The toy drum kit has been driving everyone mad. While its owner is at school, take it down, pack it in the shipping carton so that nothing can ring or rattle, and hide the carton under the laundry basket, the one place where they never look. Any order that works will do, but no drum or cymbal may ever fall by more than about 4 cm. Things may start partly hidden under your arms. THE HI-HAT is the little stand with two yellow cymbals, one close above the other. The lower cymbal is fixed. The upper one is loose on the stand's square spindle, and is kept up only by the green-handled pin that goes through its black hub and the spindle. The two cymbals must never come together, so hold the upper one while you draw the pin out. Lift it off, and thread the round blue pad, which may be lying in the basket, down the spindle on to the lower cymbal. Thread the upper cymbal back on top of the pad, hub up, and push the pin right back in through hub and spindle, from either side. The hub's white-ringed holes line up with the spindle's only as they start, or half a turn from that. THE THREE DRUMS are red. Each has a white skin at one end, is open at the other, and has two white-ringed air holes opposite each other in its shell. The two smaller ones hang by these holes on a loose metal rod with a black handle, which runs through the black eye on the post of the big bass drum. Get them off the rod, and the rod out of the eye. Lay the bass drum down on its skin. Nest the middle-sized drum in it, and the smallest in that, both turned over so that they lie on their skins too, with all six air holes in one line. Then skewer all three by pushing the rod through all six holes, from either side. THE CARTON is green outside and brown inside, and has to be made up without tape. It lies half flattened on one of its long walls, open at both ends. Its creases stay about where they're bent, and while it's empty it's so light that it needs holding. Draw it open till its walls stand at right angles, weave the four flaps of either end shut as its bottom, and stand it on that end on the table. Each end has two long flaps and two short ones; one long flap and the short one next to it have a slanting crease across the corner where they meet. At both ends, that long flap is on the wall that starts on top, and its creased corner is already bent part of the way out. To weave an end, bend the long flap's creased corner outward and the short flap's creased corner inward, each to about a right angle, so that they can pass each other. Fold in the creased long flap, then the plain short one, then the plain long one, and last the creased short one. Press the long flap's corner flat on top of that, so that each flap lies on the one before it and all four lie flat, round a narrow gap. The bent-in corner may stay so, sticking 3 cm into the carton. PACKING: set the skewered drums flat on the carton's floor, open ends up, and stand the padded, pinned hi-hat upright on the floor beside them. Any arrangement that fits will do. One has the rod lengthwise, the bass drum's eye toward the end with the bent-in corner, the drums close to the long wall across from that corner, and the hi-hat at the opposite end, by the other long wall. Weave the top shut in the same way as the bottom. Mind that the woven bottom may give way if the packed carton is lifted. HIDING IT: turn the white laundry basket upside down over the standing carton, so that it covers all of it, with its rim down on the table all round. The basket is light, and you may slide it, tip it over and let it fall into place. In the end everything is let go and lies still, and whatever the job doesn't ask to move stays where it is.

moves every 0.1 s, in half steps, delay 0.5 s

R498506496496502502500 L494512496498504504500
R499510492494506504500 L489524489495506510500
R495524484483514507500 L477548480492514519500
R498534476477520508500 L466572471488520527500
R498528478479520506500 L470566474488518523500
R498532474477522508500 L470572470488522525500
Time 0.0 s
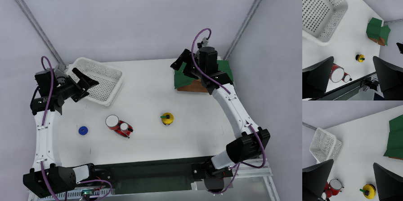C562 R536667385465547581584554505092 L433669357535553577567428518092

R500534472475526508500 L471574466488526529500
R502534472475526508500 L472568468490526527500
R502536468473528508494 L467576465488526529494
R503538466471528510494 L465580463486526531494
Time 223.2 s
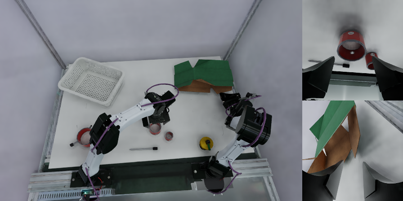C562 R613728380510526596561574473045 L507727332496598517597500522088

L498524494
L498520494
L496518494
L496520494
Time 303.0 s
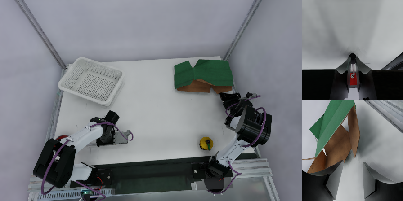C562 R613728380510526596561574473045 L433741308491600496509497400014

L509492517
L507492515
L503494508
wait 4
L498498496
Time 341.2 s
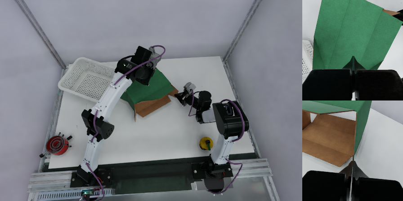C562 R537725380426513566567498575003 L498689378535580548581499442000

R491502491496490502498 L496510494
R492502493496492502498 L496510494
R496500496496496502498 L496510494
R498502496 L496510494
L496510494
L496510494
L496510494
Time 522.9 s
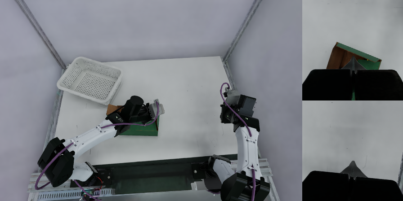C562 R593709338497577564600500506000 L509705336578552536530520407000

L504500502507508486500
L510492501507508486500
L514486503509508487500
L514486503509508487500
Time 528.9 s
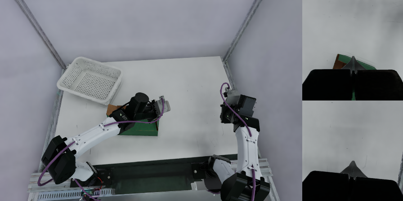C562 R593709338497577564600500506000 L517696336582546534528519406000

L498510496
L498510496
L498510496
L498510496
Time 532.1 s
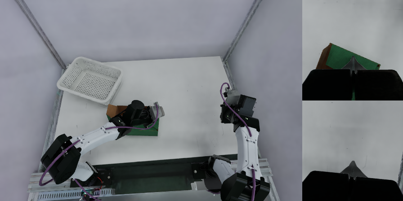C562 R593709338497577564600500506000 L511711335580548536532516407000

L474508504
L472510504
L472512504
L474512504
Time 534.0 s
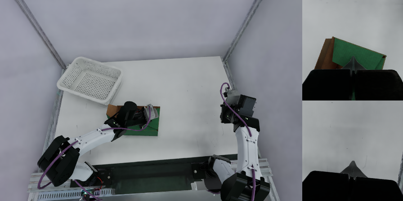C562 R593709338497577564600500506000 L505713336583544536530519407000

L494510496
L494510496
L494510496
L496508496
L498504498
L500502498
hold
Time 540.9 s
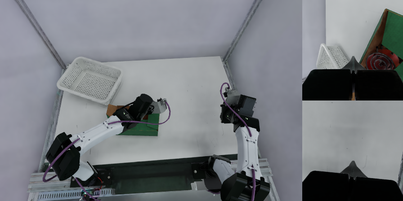C562 R593709338497577564600500506000 L491703355530561573528568432000

L497532462
L497530458
L497526460
L497520464
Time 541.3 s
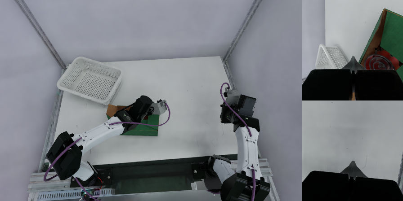C562 R593709338497577564600500506000 L491706355530560574528569433000

L496514470496500494500
L498514472496500494500
L498514472496500494500
L498518468496500496500
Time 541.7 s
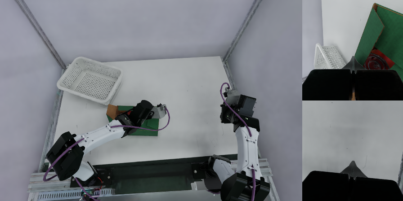C562 R593709338497577564600500506000 L490711352529561574526569433000

L498522468494500496500
L498524468492500497500
L498524470490500497500
L498524470490502499500
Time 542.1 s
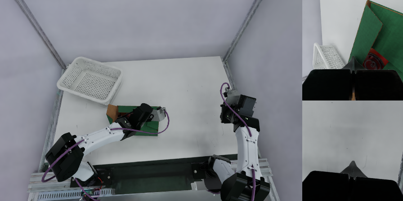C562 R593709338497577564600500506000 L490713350530560575526570434000

L498524470488502499500
L498524470488502499500
L498524470488502499500
L498524470488502499500
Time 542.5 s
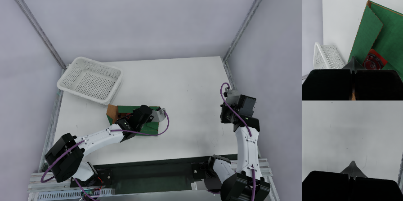C562 R593709338497577564600500506000 L490713350530557576528571436000

L498524470488504499500
L498524470488504499500
L498524470488504499500
L496524470488502499500
L496524470490502499500
L496522472490502501500
L498518476490502501500
L498516480490502501500
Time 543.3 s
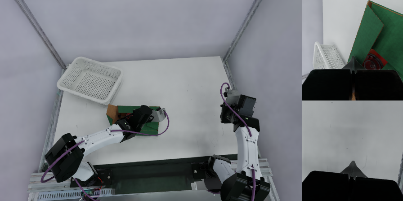C562 R593709338497577564600500506000 L490713350529557577529571436000

L498516480492502501500
L498516480492502501500
L498516480492502501500
L498516480492502501500
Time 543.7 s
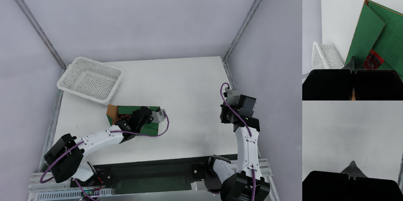C562 R593709338497577564600500506000 L490713349530558576529571435000

L498516480492502501500
L498516480492502501500
L497514484492502501500
L497514488492502501500
L497514492494502504500
L497514492494502504500
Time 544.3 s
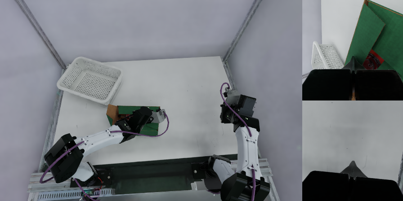C562 R593709338497577564600500506000 L490714348530558576529570435000

L497514492494502504500
L495516490492502503500
L493518487490504503500
L489522481484504505500
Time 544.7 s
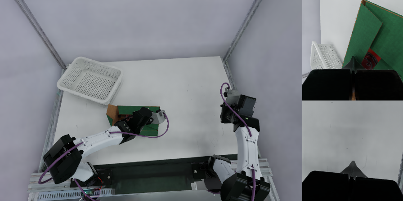C562 R593709338497577564600500506000 L490714347530558576530570435000

L488526477480506504500
L486526477480506504500
L487522483482504503500
R490502501502496502500 L485506489484504503500
R480504502502490502500 L484490495484504503500
R456512503506478504500 L476462496478508502500
R434518503510466507500 L468434502474510502500
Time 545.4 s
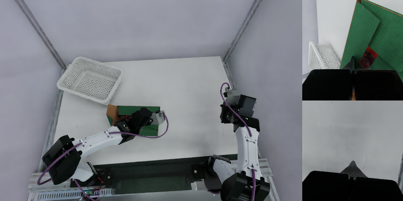C562 R593709338497577564600500506000 L490715345531561573528567431000

R440518501508468507500 L473434506482508501500
R440518503510466507500 L465420509484510499500
R439516509512464507500 L458422505482514499500
R437520507512464507500 L453424506482516501500
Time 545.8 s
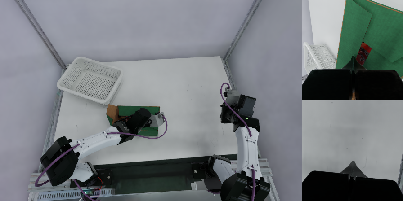C562 R592709338496577564600500506000 L489716342532567567525562426000

R429520507512460507500 L437422511484514501500
R429518509514460507500 L431428505484518501500
R431516509514460507500 L432438503486518501500
R431516507513460509500 L424448502488518499500
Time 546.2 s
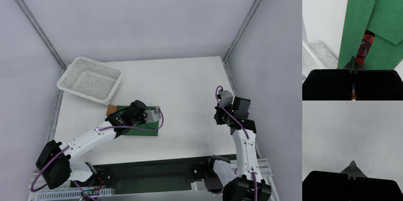C562 R584711338485575565598503519000 L484710341533575557523552418000

R431516507513460509500 L422456500492518499500
R431516507513460509500 L422462502494518498500
R427520504511458509500 L419464506500518498500
R425522504513458509500 L421466510502518496500
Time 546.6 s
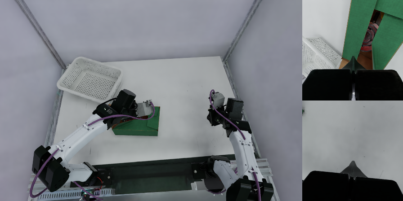C562 R575714338472572564593505535000 L474701341534581547521542412000

R429520505514460507500 L427468510504518496500
R425520504513458509500 L427476512506518496500
R421518504515456509500 L427482514510518497500
R432518503513460509500 L441484516512516497500
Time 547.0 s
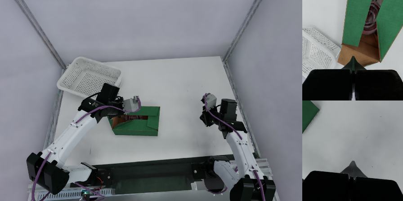C562 R566716339458567561586507551000 L460699340534586538520533408000

R424520500513456509500 L451500512512516497500
R418520502515454511500 L465518509510516499500
R406522501517448511500 L479540508506514498500
R408524499517448513500 L487542515508512499500
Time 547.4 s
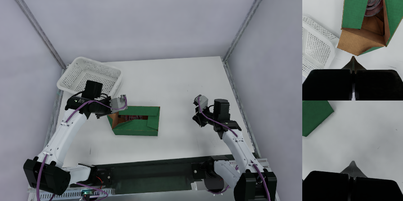C562 R556718339446563556575507565000 L446699340535587535519530406000

R428514498517458511500 L498528524512510497500
R438508499517464511500 L500514528514508497500
R446504498515468509500 L500502530516506495500
R448506494513468509500 L498498528516506497500
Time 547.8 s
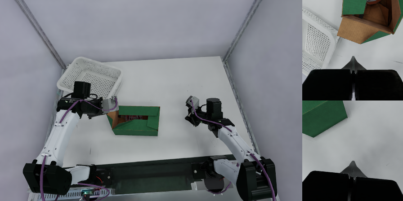C562 R546722340434559547561507579000 L438701340536587534517530406000

R456510493510472507500 L498498524514506497500
R462504495510476507500 L498496524514506497500
R470498498510480507500 L498492524512506497500
R470496498510482507500 L496490522512506497500
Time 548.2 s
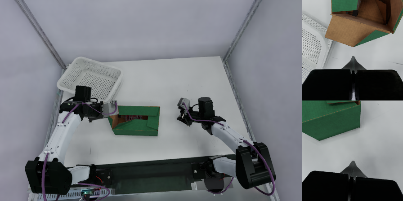C562 R536724341424554537546505589000 L437708339536587532515528405000

R470494500510482507500 L496488522512506497500
R468494500510482507500 L496488522512506497500
R468496500508480507500 L496488520510504497500
R474492502508484507500 L496488520510504497500
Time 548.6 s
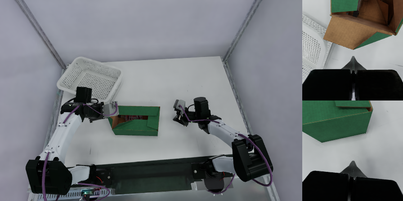C562 R531727340420552530537504593000 L437710339537587533515529406000

R478488502508486507500 L496488520510504497500
R482486503508490507500 L496488520510504497500
R484486501508490505500 L497488518510504497500
R484488501506490504500 L497488518510504497500
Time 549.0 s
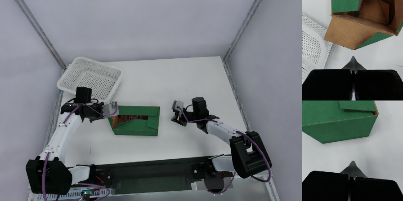C562 R529728340418551527533503594000 L437710340537587533515530406000

R486488499506492504500 L499490516510504499500
R486488499506492504500 L501490514508506499500
R486488499504492504500 L499490512508504499500
R486490499504492504500 L499492512506504498500
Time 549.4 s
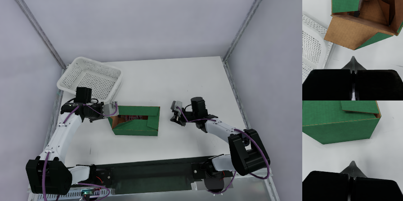C562 R527728340417550525530502595000 L437710340537587534515530406000

R486490499504492504500 L499492512506504498500
R486490499504492504500 L499490512506504498500
R486490499504492504500 L499490512506504498500
R486490499504492504500 L499492512506504498500
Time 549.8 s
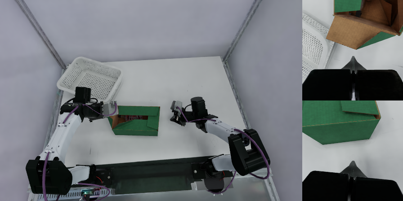C562 R527728340417549525530502595000 L437710341537586535515531406000

R488490499504492504500 L499490512506504498500
R492492501504494502500 L499492512506504498500
R496496502 L499492512506504498500
L499492512506504498500
L499492512506504498500
L499492512506504498500
L499492512506504498500
L499492510
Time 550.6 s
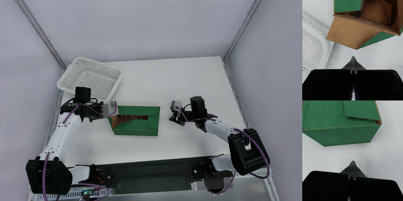C562 R526727340415548524527501596000 L437710341538586535515532406000

L501494508
L502494506
L502494506
L500494504
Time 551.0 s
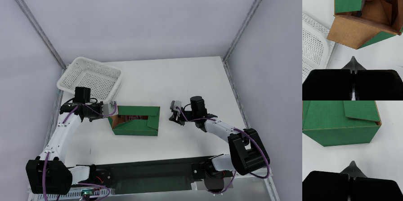C562 R526727340415548523527500596000 L437710341538585535514532406000

L512492507
L521490510
L539486511
L553482514
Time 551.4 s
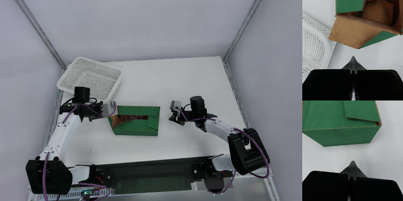C562 R525727340415548523526500596000 L437710341539585536513533407000

L559482513
L555482516502492502500
L551486514502490502500
L551490514502490502500
L549490516502490502500
L551488516502488502500
L551486518504488502500
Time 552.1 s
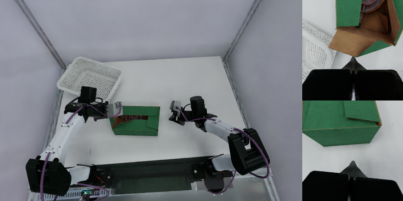C562 R525727340415547523526500596000 L445708341541584534510534406000

L553482518504488502500
L551480518506490500500
L553480520506490500500
L551480518506490500500
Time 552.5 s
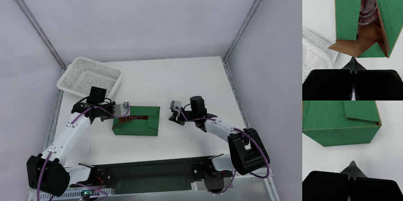C562 R525727340415547523526500596000 L453709341541585533509533406000

L551480518504490500500
L551480518504490500500
L549482518504490500500
L547488516506490500500
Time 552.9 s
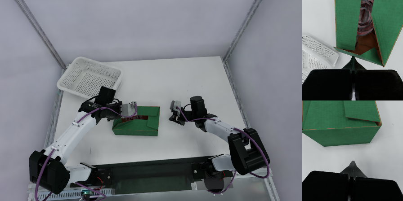C562 R525727340415547523526500596000 L461708340540585533509532406000

L545490515506490500500
L541496517506490500500
L539498521506490500500
L535504521508490501500
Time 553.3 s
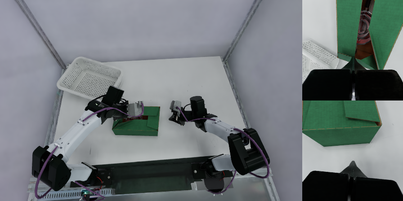C562 R525727340415547523526500596000 L468707340540585533509532406000

L533506521508490501500
L529508520508490499500
L523516518508492501500
L517524515506492500500
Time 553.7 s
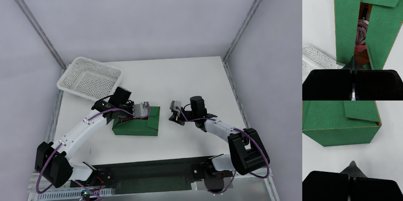C562 R525727340415547523526500596000 L474708340540586532509531405000

L511530511504492502500
L508530507502492504500
L506528506502492504500
L506526504502494504500
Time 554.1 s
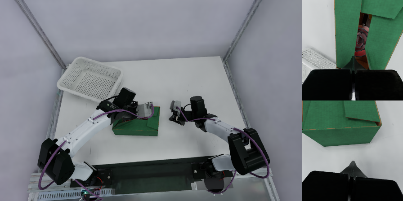C562 R525727340415547523526500596000 L478710341540585534510532406000

L504526502500494504500
L502524502500494506500
L502524502500494506500
L502520502500494504500
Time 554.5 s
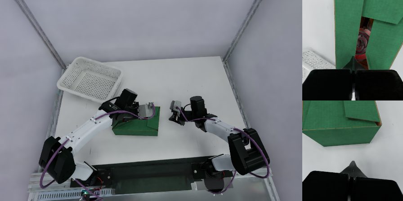C562 R525727340415547523526500596000 L479712341541585535511533406000

L502518500500494504500
L502516500500494504500
L502516500500494504500
L502516500500494504500
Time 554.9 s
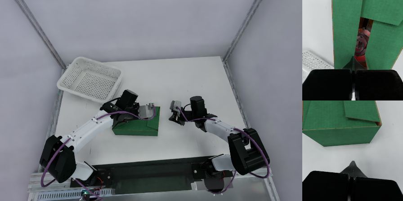C562 R525727340415547523526500596000 L480714341540585534511533406000

L502516500500494504500
L502516500502494504500
L502514502500494504500
L502512502
L500510502
L500506502
